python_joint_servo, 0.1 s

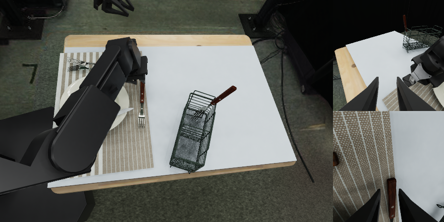R joints -55 -1 69 -53 -29 16 76, 537 44 29, 30 -8 -95, 89 -33 31, 28. L joints 42 -46 -48 76 56 -32 -9, 553 208 186, 61 -75 -26, -78 -63 -1, 28. Camera 403 -337 650, 26 35 -90, 92 -37 13
right.servo_j([-0.962, -0.020, 1.209, -0.926, -0.512, 0.285, 1.333])
right.gripper.move(0.028)
left.servo_j([0.740, -0.810, -0.842, 1.324, 0.982, -0.566, -0.164])
left.gripper.move(0.028)

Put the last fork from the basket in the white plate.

left.servo_j([0.738, -0.807, -0.842, 1.324, 0.982, -0.567, -0.162])
